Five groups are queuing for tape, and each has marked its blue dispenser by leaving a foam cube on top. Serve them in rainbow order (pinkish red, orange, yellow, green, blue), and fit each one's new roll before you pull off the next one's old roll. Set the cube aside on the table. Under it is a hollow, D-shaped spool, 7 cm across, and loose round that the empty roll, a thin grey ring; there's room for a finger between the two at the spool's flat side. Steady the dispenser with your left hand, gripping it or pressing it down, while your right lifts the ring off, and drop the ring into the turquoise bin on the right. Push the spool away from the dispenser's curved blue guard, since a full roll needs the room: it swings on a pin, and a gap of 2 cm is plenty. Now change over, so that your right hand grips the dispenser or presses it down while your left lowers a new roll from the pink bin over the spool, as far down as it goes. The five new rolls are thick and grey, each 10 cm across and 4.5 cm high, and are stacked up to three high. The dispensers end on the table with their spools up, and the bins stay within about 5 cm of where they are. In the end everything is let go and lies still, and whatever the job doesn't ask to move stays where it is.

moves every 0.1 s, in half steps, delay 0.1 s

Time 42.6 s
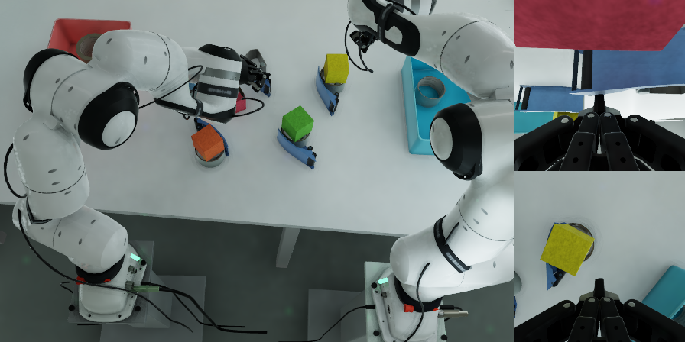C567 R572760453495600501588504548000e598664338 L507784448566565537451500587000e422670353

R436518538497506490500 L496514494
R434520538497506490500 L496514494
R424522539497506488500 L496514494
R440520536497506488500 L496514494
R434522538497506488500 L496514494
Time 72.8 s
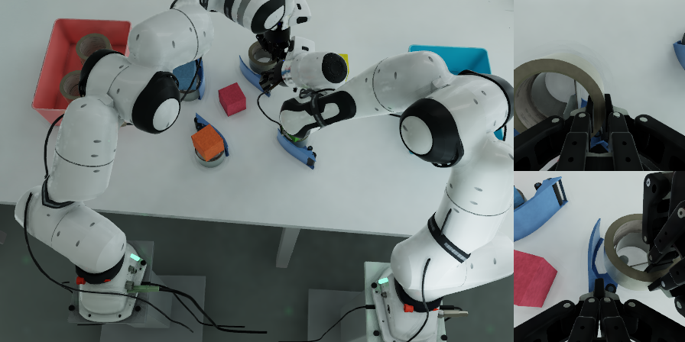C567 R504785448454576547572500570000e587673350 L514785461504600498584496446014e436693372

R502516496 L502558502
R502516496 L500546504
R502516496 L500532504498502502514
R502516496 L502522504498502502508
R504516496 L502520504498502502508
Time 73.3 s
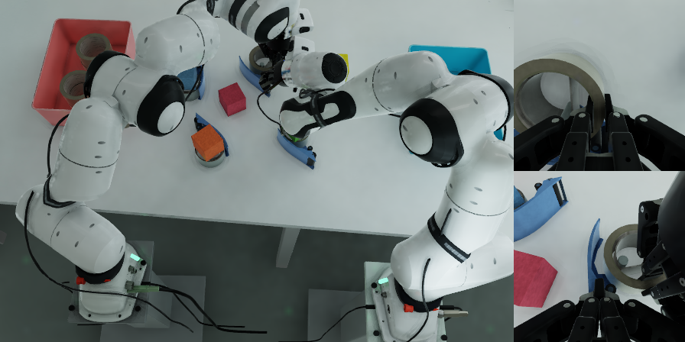C567 R504785448454575547572500570000e587673350 L514791460501600500584499445018e438694372

R504516496 L502520504
R504516496 L502518506
R504516496 L502514506
R504516498 L505506508
R504516498 L507500508
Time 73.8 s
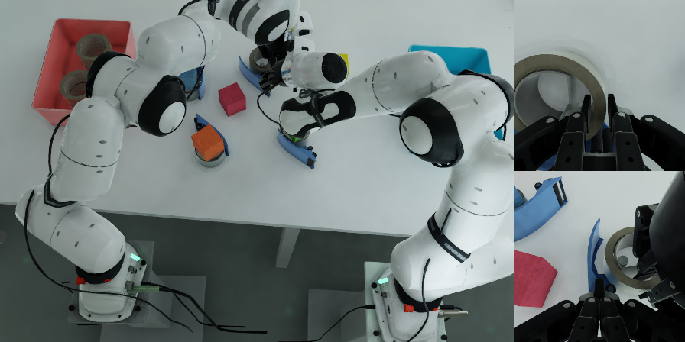C567 R504785448454576547572500570000e587673350 L513793460500600499583500445022e438695373

R504516496 L504496506
R504516496 L500496502
R504516496
R504516496 L498472500
R504516496 L498444498
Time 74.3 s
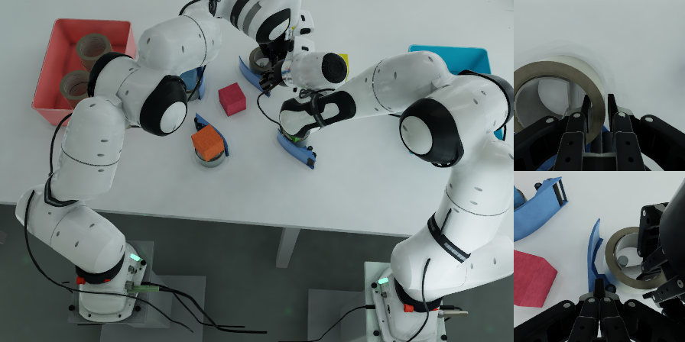C567 R504785448454576547572500570000e587673350 L514793461500600499583500445022e439697373

R504516496 L498418496
R504516496 L495400492
R504516496 L493418490
R504516496 L474430470496498500500
R504516496 L455442451492496501500
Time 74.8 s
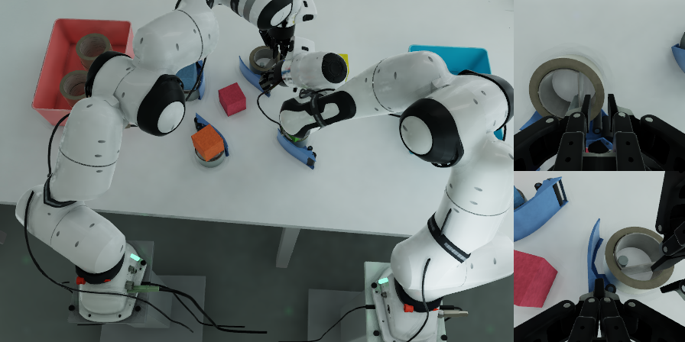C567 R504785448454576547572500570000e587673350 L515781462500600499584500445022e438694372

R504516496 L444448436488494499500
R504516498 L433452420486492497500
R504516496 L426454407484492495500
R504516496 L421458399484492495500
R504516496 L438470414488494497500
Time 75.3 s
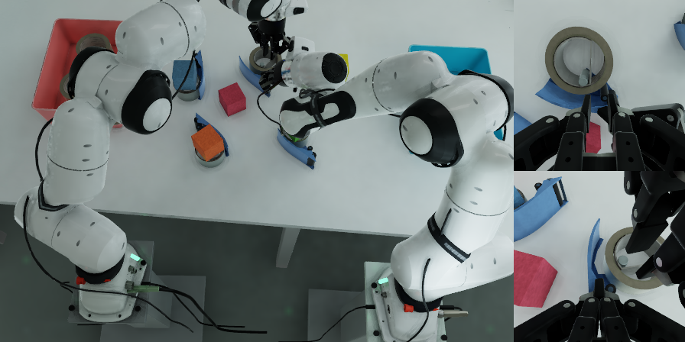C567 R504785448454576547572500570000e587673350 L506772456499600494585498448022e432686368

R507498491 L436474412488494495493
R511480487 L436476408486494495493
R517462483 L427476403484492493493
R517462483 L441480420488494495500
R508446463493500490500 L436478418489496493500
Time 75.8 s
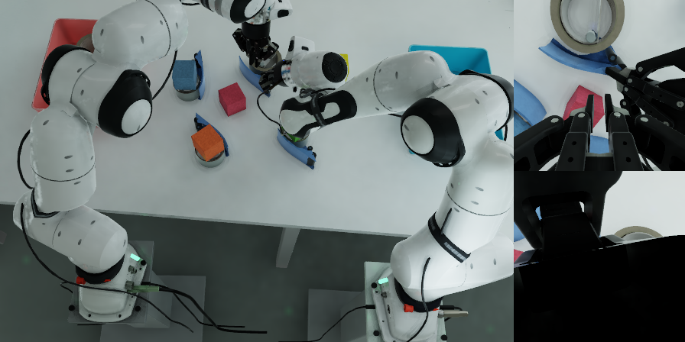C567 R504784448454576546572501570000e587673349 L496768446499599487588495452015e425676361

R500430446489502485500 L436478412487496493500
R489412429487502481500 L427476403486494493500
R494414440491504485500 L442480418489496493500
R490418437491506485518 L438480418489494493493
R485432431487508483518 L436480414487494493493
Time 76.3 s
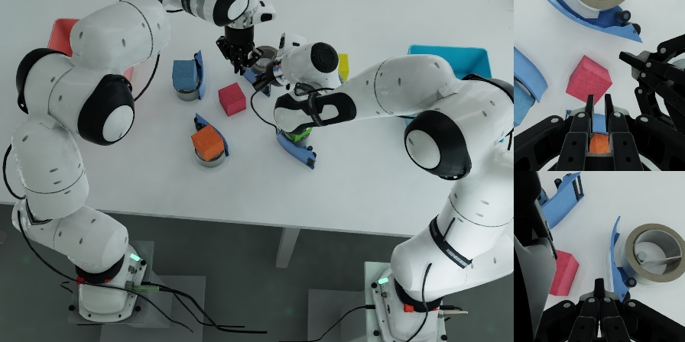C567 R499778440459582539571502570001e586668342 L486765436500598481589492455014e420669353

R479440423485506479516 L430480406487492491493
R486446441489506483500 L443482422489494491500
R484444443491506483517 L438480418489494491500
R484448441491506483517 L434480414489494491500
R475448431489506479516 L428480409487492491500
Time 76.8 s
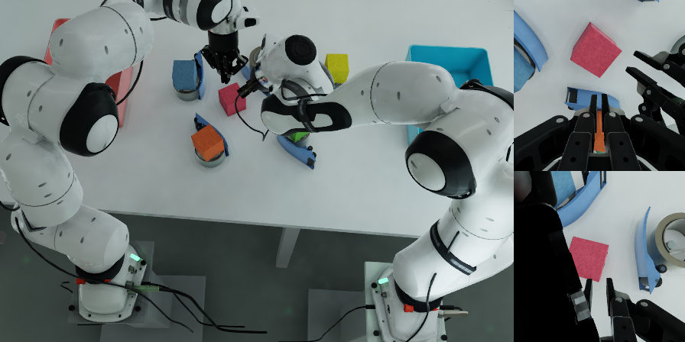C567 R492773428467590530573504569025e584664333 L476762426500597475591489459007e415664345

R484452447493504482500 L441484422491492491500
R480450445493504482518 L441484420491492491493
R478452441491506481517 L438482416489492489493
R471454432489506479516 L434482408487492489493
R478456447493506482500 L445484421491492489500
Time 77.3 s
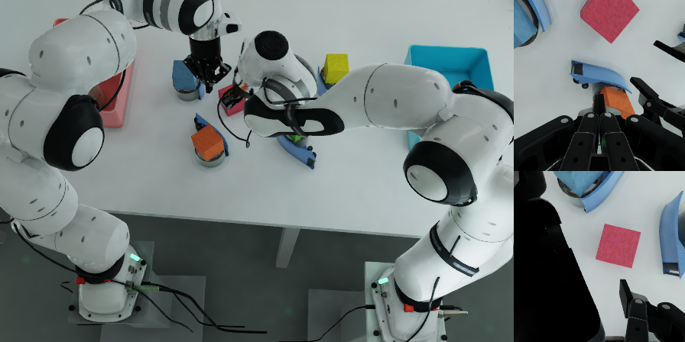C567 R484770416477595521574504567051e581664331 L466760416501595469592487463000e411661336

R472460448493504484518 L445484420491492489500
R470466448491506483518 L442484416491492489500
R462470440489506481516 L438484408489490487500
R467474456491504485500 L451488421493492486500
R463482456491504483517 L449488419493490486500
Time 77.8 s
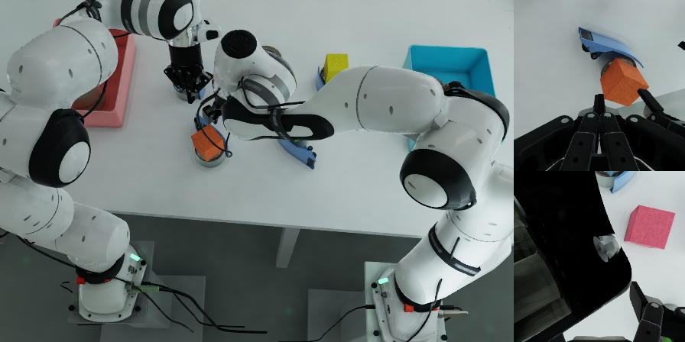C567 R477766402486598511575503566070e578665330 L455757406502593463593485467000e407659327

R461490454489506481518 L446488415491490487500
R454492445489506479517 L440486408489490487500
R461490460493504484500 L455490423493492486500
R472500478495504488500 L455490419493490484500
R488510495499504490500 L456490417493490484500
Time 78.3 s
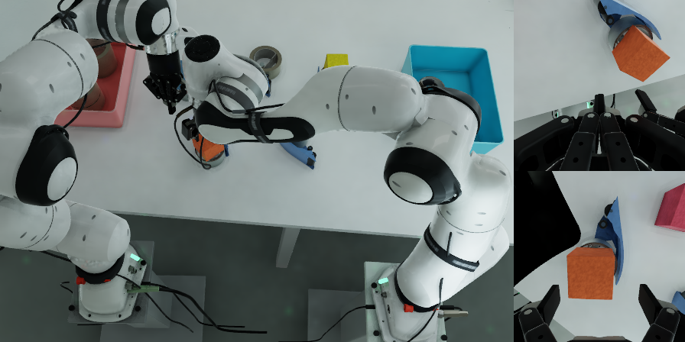C567 R468768390495600501576503565088e572669333 L444755396503590457595483472000e403658318

R498514502499504490500 L454492417493490484500
R500510502501504492500 L461492422495492484500
R502498504504504494500 L478496437497494486500
R505484508506502496500 L484498443499494486500
R507474510506502496500 L489500449499494486500
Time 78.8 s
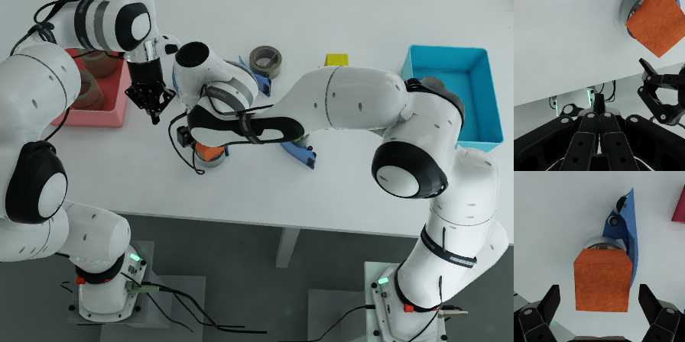C567 R466775388498600497577503564088e568672337 L435753388505588453595481476000e400658311

R507470510508502495500 L487500451497494486500
R509470509508502495500 L487500453499494486500
R509472509508502495500 L489500455499496486500
R508476505506502498500 L491502456499496486500
R508482503 L491502456499496486500
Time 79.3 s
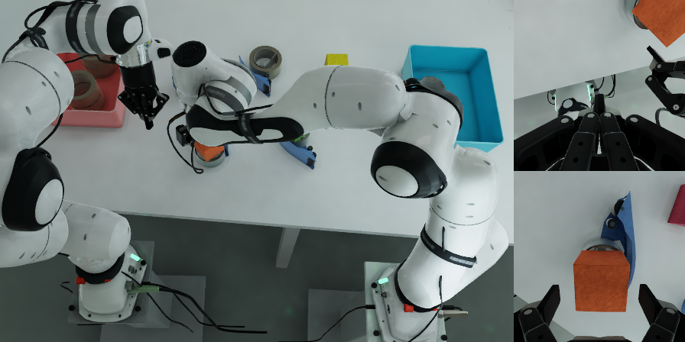C567 R465773389499600499577501564088e568673337 L432752384507587451596481478000e399658307

R510488501 L491502458501496486500
R512490499 L495502460501496488500
R510494499 L500502464503496488500
R510496499 L502502468503498488500
R508500497 L504504470503498488500
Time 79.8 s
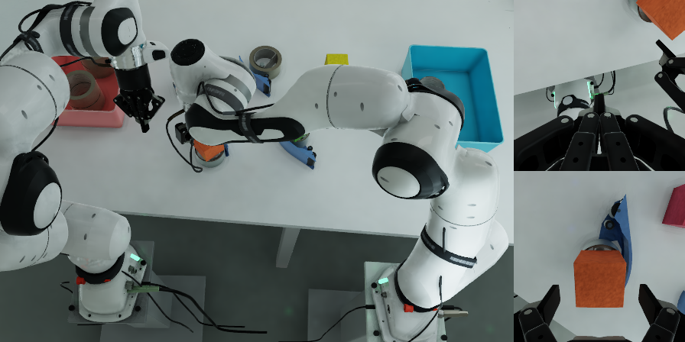C567 R466771390500600500577500563088e568672337 L430752382508586450596480480000e399658305

R508504497 L504504472503498488500
R506506496 L504504472503498488500
R504504496 L506504476503498488500
L507502482503498490500
L507502489504498494500
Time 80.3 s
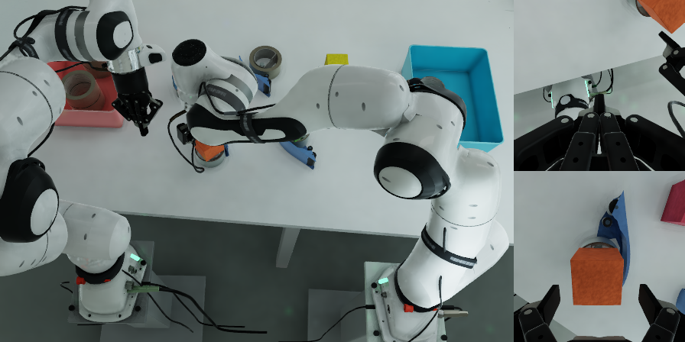C567 R467771390501600500578500563088e569672336 L430752379511586450595476480000e398658303

L506504500
R496500502 L506504504
R496500502 L504504506
L504502506
L504502506
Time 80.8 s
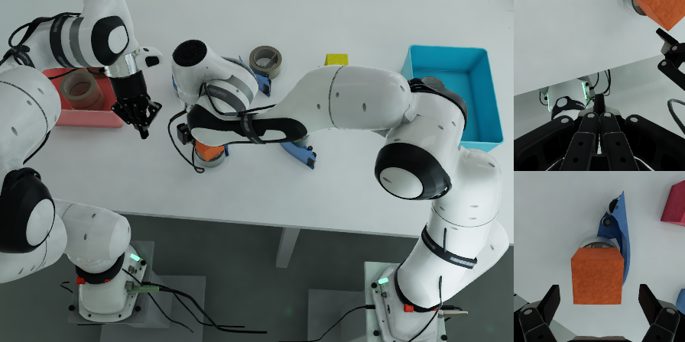C567 R467771390500600501577500563088e569671336 L430752378513587452595474480000e397659299

L502500504
L502500504
L502500504
L500500504
L500500506
L500500506
R498524500 L500500506
R498546500 L500500506
R498566500 L500500504
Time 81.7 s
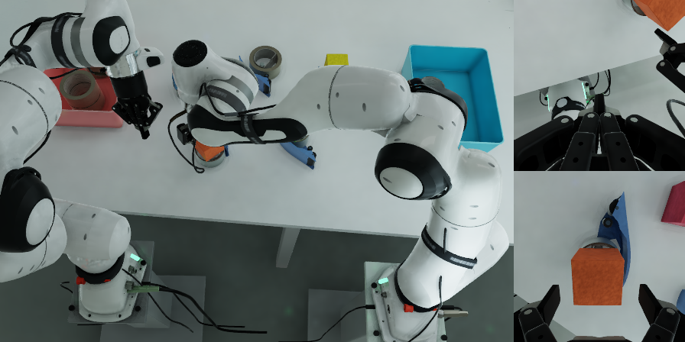C567 R467772389500600501577500563088e569672336 L431752378513586452595474480000e397659300

R498578502
R494562506
R493542509
R491522509500502498460
R493510509502502498460
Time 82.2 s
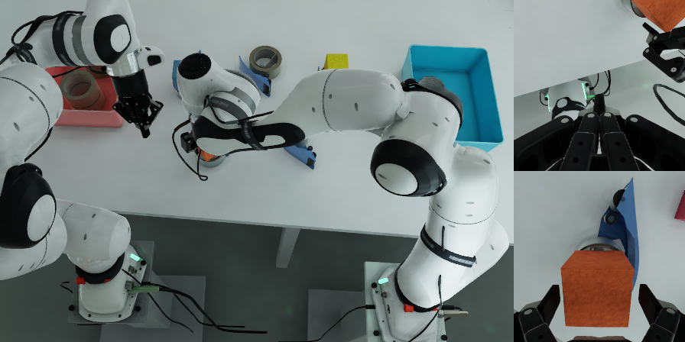C567 R468781388499600500577501564087e568673338 L431753378513586451595474480000e397659301

R491506509502502498460
R491506509500500498460
R490506507500500500460
R490506505500500500460
R492506503500500498460
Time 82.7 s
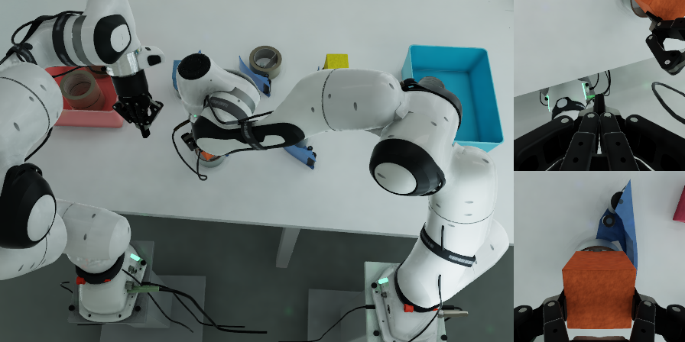C567 R467782389500600501577500563061e567673338 L431753378513586451595474480000e397659301

R494506500
R498506500
R500506498
R502506498
R502478498
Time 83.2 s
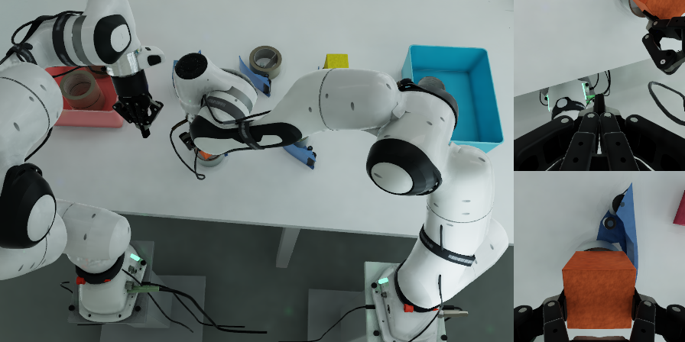C567 R466782390500600501577499563061e566674339 L431753378513586451595474480000e397659301

R502450498
R521430489
R541412479
R548414471
R573434457
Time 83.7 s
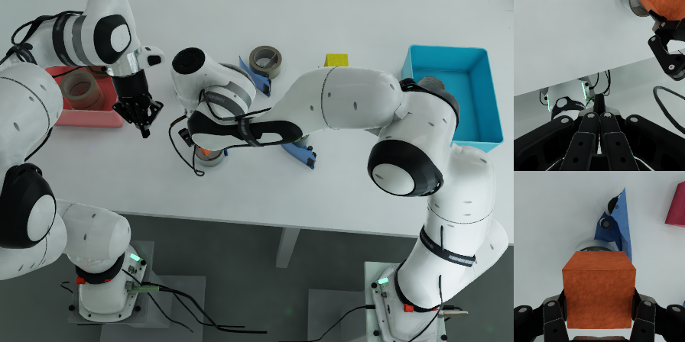C567 R467777391502600502578498563061e567673337 L431752378513586451595475480000e397659301

R595458446
R610480439496496504490
R614500438496496504490
R614514440498496506490
R608520443498498506490
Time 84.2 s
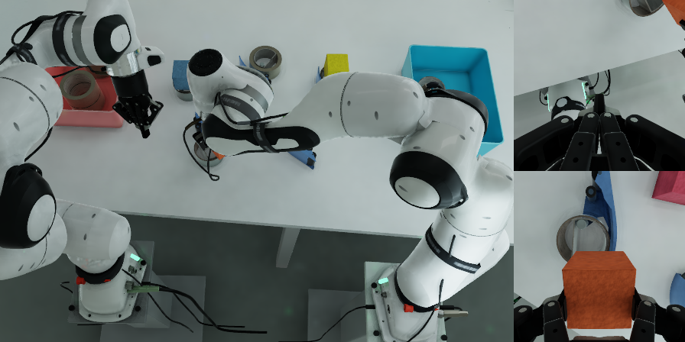C567 R478774385502600501578498562061e574666330 L431752378513586451595474480000e397659301

R599534447500498506490
R591546454
R581548459
R564552468
R551552477
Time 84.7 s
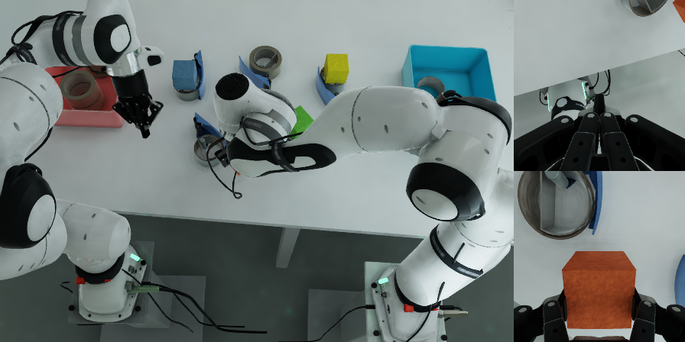C567 R490785378502600501578498563061e579662325 L431752378513586451595474480000e397659301

R539546485
R530546492
R522532499
R518518503
R518504505502498502521
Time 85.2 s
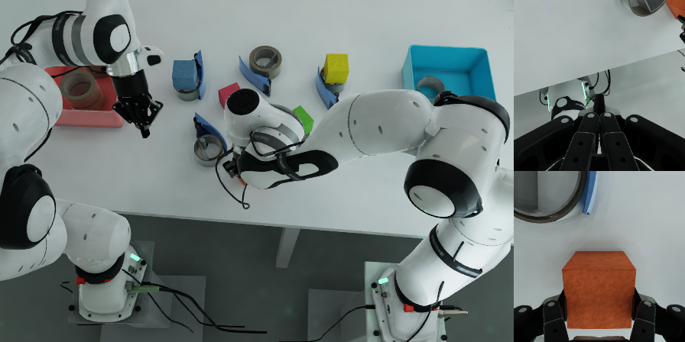C567 R494794375501600499578500563061e579663326 L431752378513586451595474480000e397659300

R518504505502498502521
R518504505502498502521
R518504503502498502514
R514498501
R508494499
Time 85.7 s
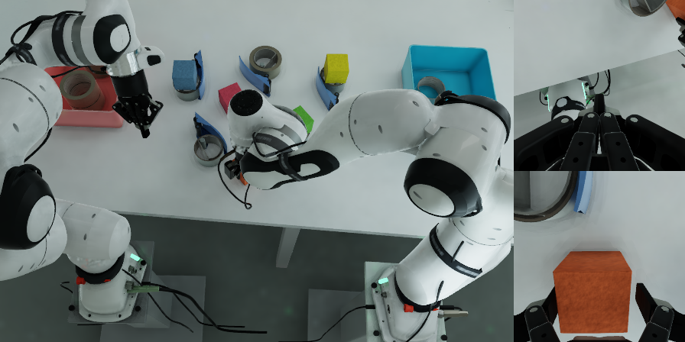C567 R495795376500600500578500563082e579663326 L431752378513586451595474480000e397659300

R504488498
R502488498
R502488498
R504490498
R504492498
